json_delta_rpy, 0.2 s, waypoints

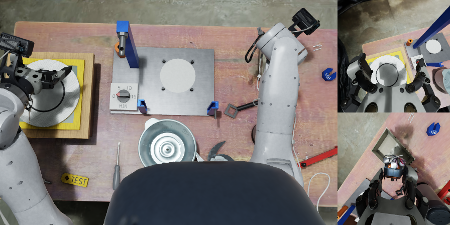R 544 -308 138, 31 -30 -90, -73 -69 -2, 53. L 459 349 267, 78 -20 -59, -26 -97 -1, 121. Camera 188 23 1067, 17 0 -98, 3 -100 0

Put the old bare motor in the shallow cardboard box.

{"right": {"position": {"x": 17.6, "y": -14.0, "z": -13.4}, "rotation": {"roll": 0.6, "pitch": 0.8, "yaw": -4.6}, "grip": 0.11}}
